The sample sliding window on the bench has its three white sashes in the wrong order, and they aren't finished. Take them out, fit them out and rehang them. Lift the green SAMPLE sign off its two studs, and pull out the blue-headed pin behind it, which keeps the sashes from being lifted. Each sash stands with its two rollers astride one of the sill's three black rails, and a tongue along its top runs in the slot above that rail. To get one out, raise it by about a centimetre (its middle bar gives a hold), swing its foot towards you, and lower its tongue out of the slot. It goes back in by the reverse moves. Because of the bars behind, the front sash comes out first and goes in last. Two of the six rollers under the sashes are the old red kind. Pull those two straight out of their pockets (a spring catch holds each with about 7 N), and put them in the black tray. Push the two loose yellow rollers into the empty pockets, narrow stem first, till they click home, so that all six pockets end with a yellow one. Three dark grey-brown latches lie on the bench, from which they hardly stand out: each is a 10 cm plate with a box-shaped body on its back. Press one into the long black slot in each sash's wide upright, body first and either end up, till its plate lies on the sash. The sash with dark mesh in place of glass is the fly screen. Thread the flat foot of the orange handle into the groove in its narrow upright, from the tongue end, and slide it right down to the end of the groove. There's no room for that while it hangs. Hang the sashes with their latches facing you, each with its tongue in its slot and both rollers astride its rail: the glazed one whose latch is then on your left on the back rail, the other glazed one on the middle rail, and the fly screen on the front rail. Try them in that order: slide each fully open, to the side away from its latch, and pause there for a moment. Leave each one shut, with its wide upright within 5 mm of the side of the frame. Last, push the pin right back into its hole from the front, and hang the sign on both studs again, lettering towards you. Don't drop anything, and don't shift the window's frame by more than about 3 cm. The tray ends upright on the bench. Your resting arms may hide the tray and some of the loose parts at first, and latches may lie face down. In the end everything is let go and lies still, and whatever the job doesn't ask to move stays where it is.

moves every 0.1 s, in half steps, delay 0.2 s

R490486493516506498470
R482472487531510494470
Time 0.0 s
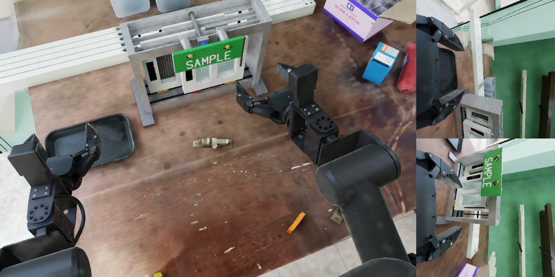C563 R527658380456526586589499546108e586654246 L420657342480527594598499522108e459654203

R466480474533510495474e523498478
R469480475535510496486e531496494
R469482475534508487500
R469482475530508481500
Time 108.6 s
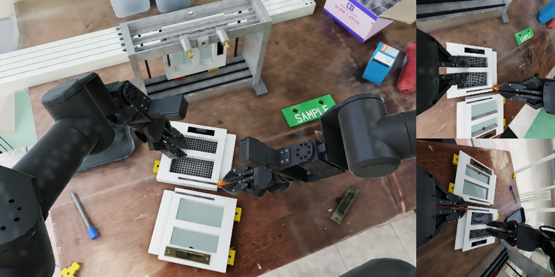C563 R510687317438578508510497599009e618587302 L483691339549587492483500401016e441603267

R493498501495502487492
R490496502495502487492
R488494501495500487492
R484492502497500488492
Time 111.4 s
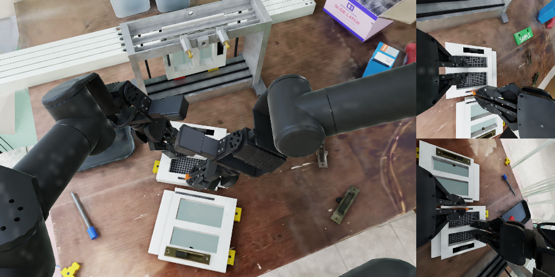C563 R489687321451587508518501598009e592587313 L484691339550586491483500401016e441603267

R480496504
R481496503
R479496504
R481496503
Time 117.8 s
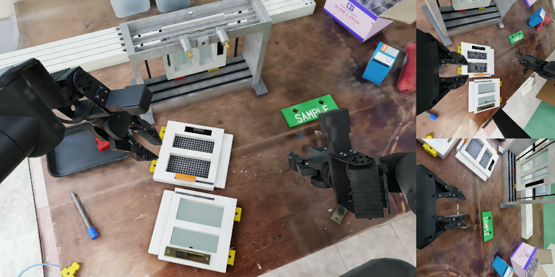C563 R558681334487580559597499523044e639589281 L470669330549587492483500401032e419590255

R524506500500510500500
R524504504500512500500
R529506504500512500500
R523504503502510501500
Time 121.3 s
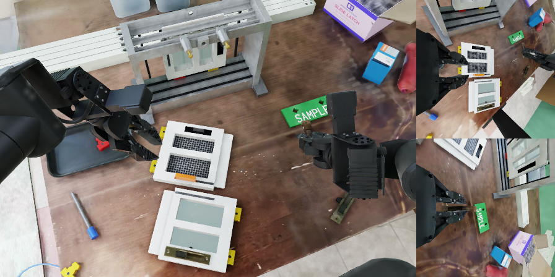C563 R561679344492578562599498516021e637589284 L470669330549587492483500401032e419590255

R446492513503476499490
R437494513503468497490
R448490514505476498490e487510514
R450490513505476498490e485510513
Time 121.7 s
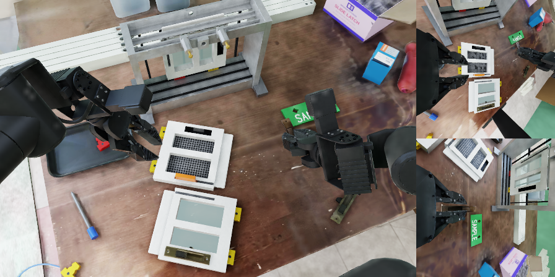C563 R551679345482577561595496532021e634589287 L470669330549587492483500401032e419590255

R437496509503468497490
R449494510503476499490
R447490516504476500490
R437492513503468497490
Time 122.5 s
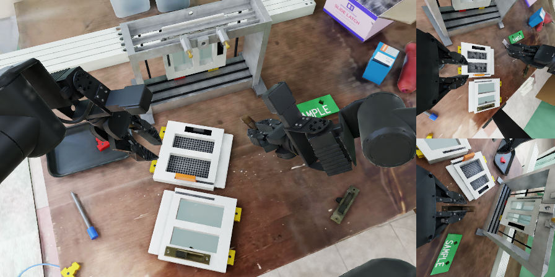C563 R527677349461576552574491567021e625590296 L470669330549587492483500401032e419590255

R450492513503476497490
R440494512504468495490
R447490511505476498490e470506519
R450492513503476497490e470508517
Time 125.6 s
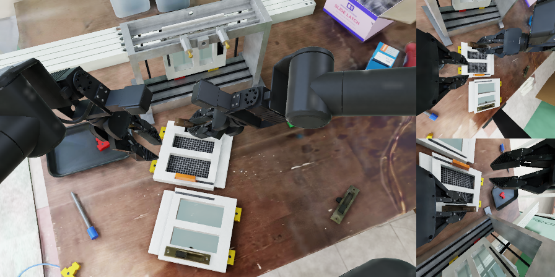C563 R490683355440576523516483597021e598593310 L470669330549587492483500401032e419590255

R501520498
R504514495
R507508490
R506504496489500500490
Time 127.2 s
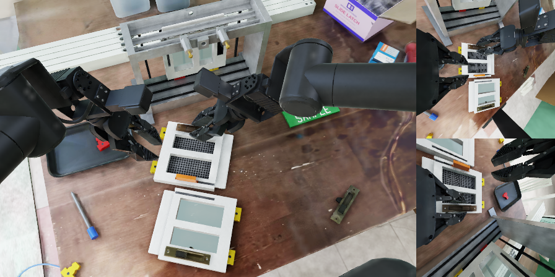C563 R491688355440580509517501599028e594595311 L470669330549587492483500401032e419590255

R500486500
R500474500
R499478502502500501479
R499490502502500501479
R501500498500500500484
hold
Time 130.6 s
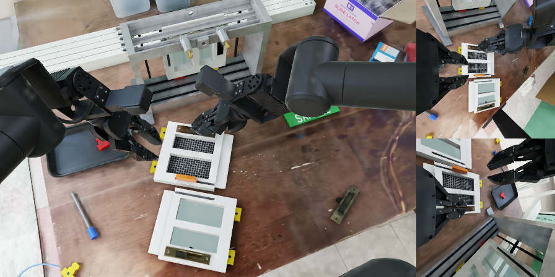C563 R491681355439577516522498597005e599594310 L470669330549587492483500401032e419590255

R505468513517526521500
R505474513517526521540
R506476511515526520540
R507478514514526522540
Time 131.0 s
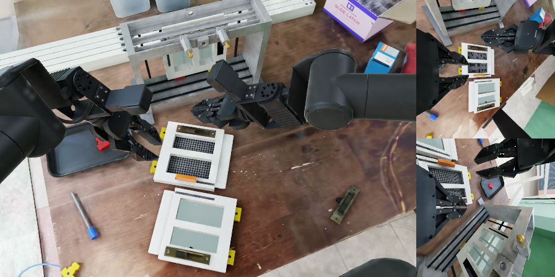C563 R492672360434565537541490591009e607596306 L470669330549587492483500401032e419590255

R507478514515524520540e519540478
R508480512515526520540e512542479
R505478513516526523540
R506482511515526520527
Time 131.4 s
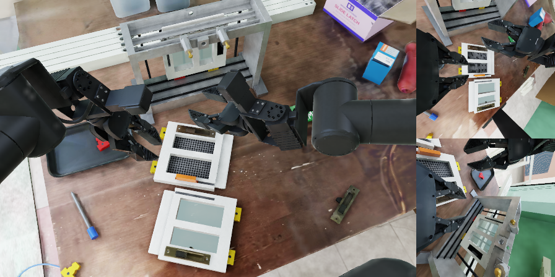C563 R494667363435550557559486580061e611602303 L470669330549587492483500401032e419590255

R503482512515526520515
R501478513514526522505
R504480515515526520500
R505480513517526521500
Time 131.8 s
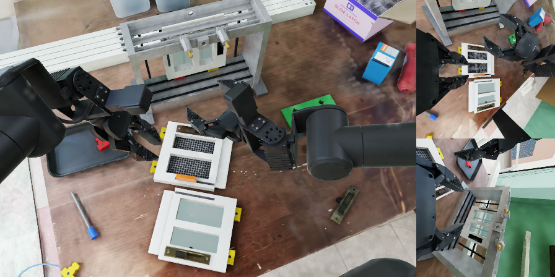C563 R496663367442533574575487565095e610610300 L470669330549587492483500401032e419590255

R504480515517526521500
R504482515515526520500
R504480515515526520500
R504478515516526523500
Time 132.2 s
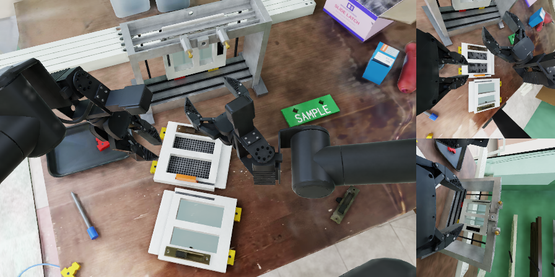C563 R498659370454516587587491548096e603618298 L470669330549587492483500401032e419590255

R505480518516526523500e450550480
R501490512508514512500
R500498504500506504500
R503494503
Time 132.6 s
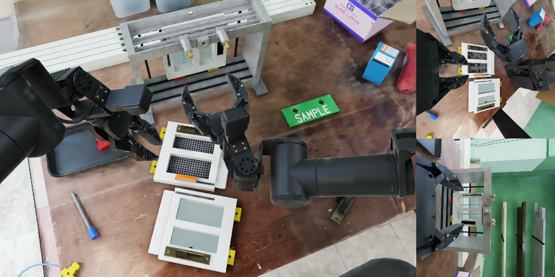C563 R499655373468501595595499532096e595626295 L470669330549587492483500401032e419590255

R499494502
R499494502
R498494504
R499494502
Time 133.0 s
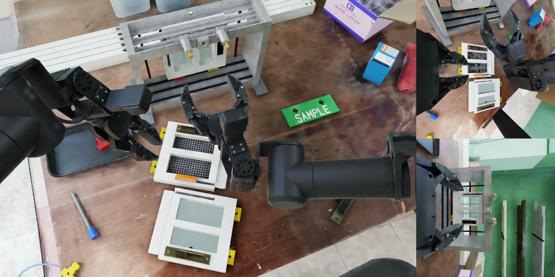C563 R499655373470500595595500530096e594627294 L470669330549587492483500401032e419590255

R499496502
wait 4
R491500529500500500460
R481500557501500498460
R489494545503500499460
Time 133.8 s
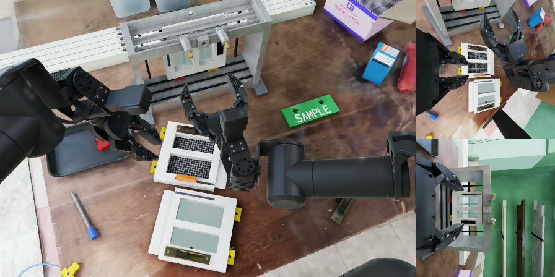C563 R498655374470500595595500530093e593627295 L470669330549587492483500401032e419590255

R489494545502500501461
R484500556500500500475
R489496545500502500485
R490496537500502500495
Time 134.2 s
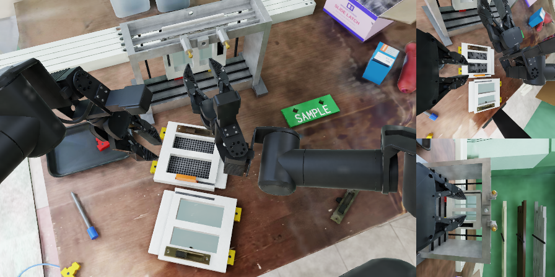C563 R495655384469500595595500531044e588627296 L470669330549587492483500401032e419590255

R487500538
R491498540
R492498532e477508497
R496500518e487508494
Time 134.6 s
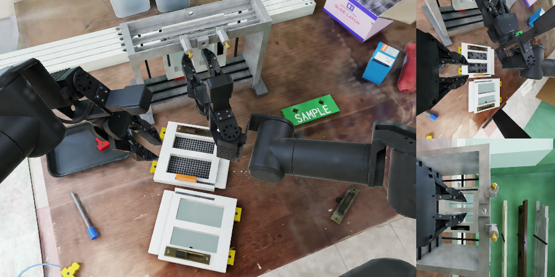C563 R493655391469500595595500531035e583627297 L470669330549587492483500401032e419590255

R498504514
R498504514
R499502513
R499500506500500500466
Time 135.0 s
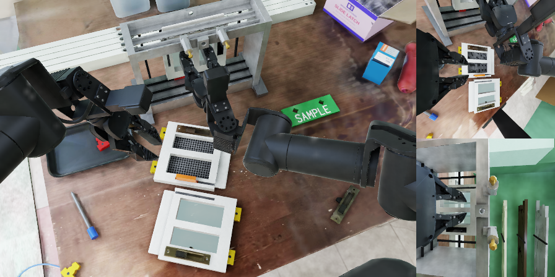C563 R491654396470500595595500530035e580627297 L470669330549587492483500401032e419590255

R499502502500500500466
R499500502500500500475
R500500500500500500485
R500500500500500500485
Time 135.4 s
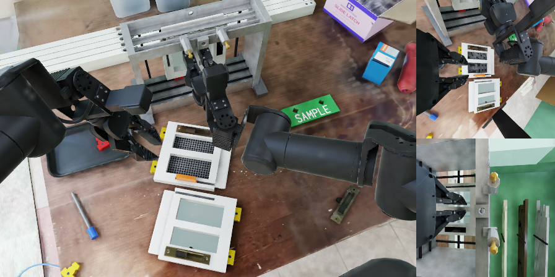C563 R491654397470500595595500530016e579627297 L470669330549587492483500401032e419590255

R500500500500500500485
R500494500
R500488500
R502484501
R503478503
R501482503
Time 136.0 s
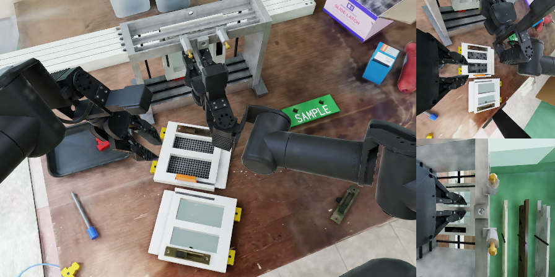C563 R491654397470501595595500530016e579627297 L470669330549587492483500401032e419590255

R501486503
R501490503
R501490503
R501490503
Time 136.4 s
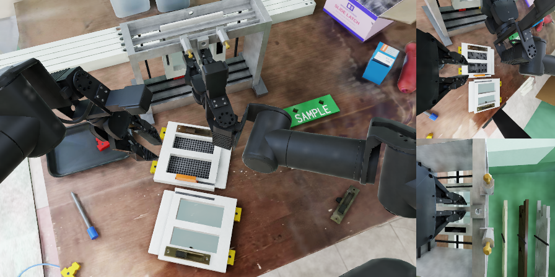C563 R491653397470501595595500530016e580626298 L470669330549587492483500401032e419590255

R501492503
R501494503
R502494501
R502496501
hold
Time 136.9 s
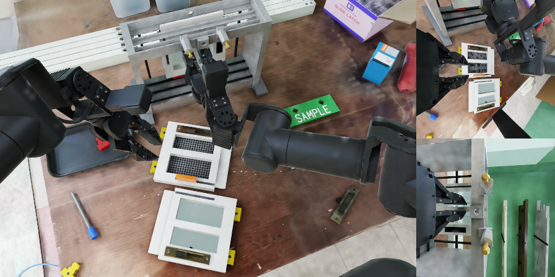C563 R491652397470501595595500530016e580626298 L470669330549587492483500401032e419590255

hold
hold
R501498498495500498490
R502496495490500498490
R501496494488500497490
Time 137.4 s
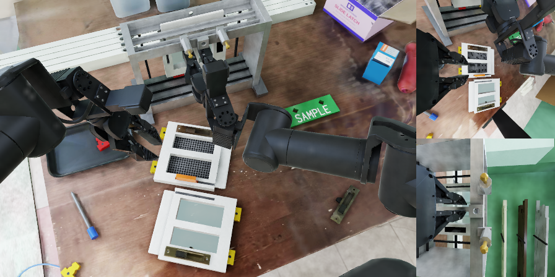C563 R491652397470501595595500530016e581626298 L470669330549587492483500401032e419590255

R501498494486500496490
R501500494487500494490
R502498495489500495490
R503500493486500496490
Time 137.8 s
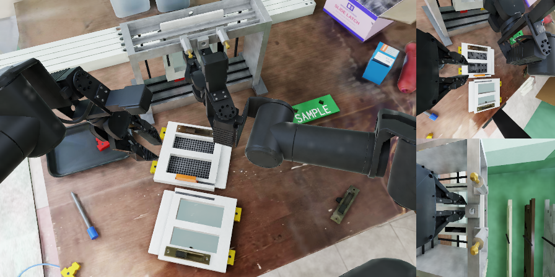C563 R491651396470510595595500530016e584623300 L470669330549587492483500401032e419590255

R503500493486500496490
R501500494487498494490
R501502494487498494490
R501502492488500497490
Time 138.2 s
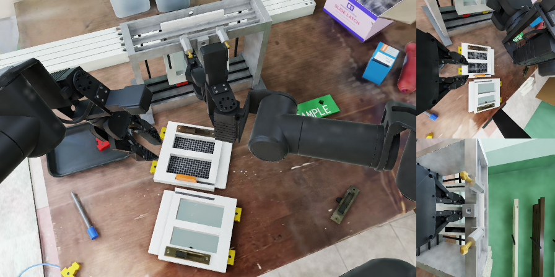C563 R492652395471520594595500530016e586621301 L470669330549587492483500401032e419590255

R501502492486500496490
R502504490486500496490
R503500493488500497490
R502504490487500494490
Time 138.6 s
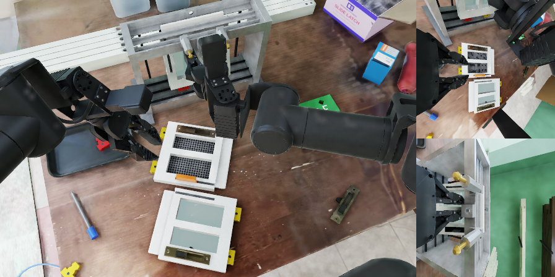C563 R492652393471529591595500530016e588618303 L470669330549587492483500401032e419590255

R502506490487500494490
R501502492486498496490
R504504491486500496490
R505506489487500494490e502498501
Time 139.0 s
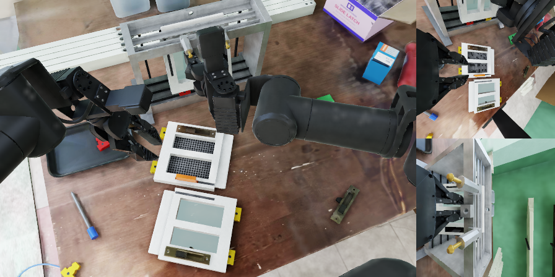C563 R493653391472538588595500530016e589616304 L470669330549587492483500401032e419590255

R503508488487500494490
R502516486492500499490
R498520484
R506520461
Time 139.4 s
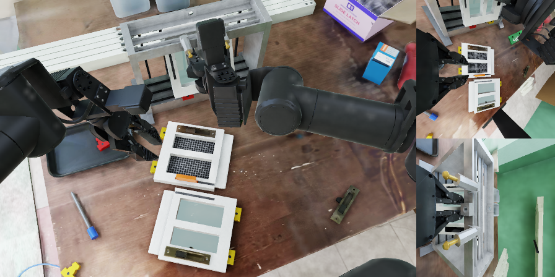C563 R494654390474546585596500530016e589615304 L470669330549587492483500401032e419590255

R516514439
R519510428
R519510428
R521512428 L520500485500486491513
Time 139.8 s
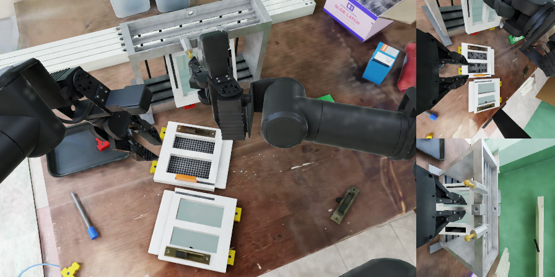C563 R496655382474546585596500529016e593616303 L470669330549587492483500401032e418590254

R521512428 L538500469501472483513
R529512430490500498490 L540500459499470482511
R538512429482504496490e533510480 L539500461498474484500
R536504444484504497490e528510482 L534498469499480487500
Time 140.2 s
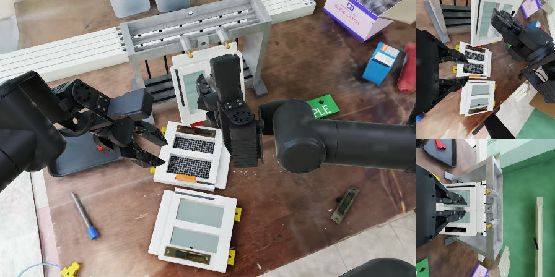C563 R501656369474547584596501529016e600618300 L474669327556583499496502400042e414590249

R540504454476508500490 L533500465500474485500
R554508458466512498490 L541500461499468482500
R559502465464514497490 L548502456497466481500
R559500467464514497490 L552502457499466482500
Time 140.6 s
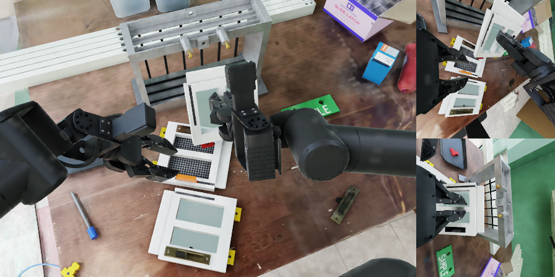C563 R508657359478558578597503525016e605618297 L481669322563577510513502401045e408591242

R559508467464514497490 L552504457498464486500
R559514467464514497490 L554506458493464490500
R559524465464514497490 L557508462492464494500e500536480
R561532466464514497490e534466498 L557508466493464497500e509542491
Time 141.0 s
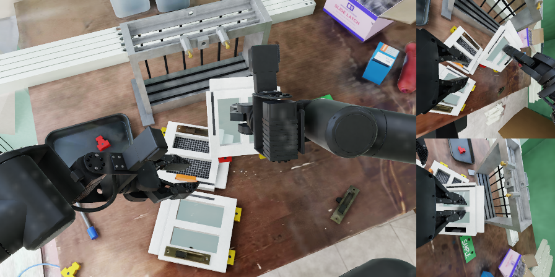C563 R521659351488580559599507511016e611613297 L492670314566569529542498409045e404596231

R539524480479508497490e523466502 L539506476495480498500
R539526482480508495490 L539506480493484501500
R542540469470510498490 L540510485491472505500
R541538477476510496490 L544506480493480501500
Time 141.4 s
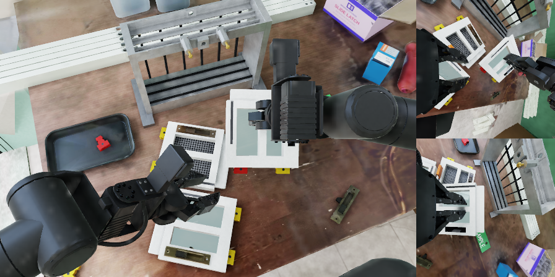C563 R531663346493590543600507501016e616608297 L500672310559570539561493421045e405602230

R540538479477508497490e519476497 L540508483492482503500
R542548469472508499490e521474498 L537512490488476508500
R546544477476510496490 L541510487489482506500
R542544475475510498490 L536510492490480507500
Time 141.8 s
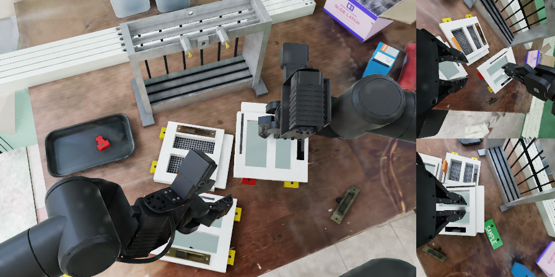C563 R538670340496596526600506493016e619606296 L507673307549575545574491434045e409606235

R543552467470510498490 L536514494487476510500
R545550472473508497490 L539512491488482508500
R529558478481504498490e502492501 L536512494488482508500
R519568482487504499490e497498503 L535516491487478510500
